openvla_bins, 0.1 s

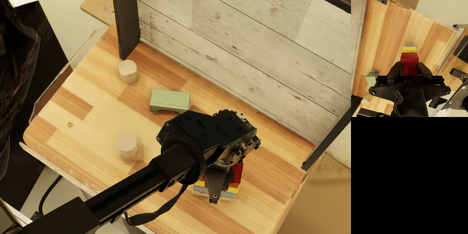R 57 71 699, 0 36 93, -20 92 -35, 29. Camera 771, 0 -36 -93

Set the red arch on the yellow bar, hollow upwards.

128 128 128 128 128 128 0
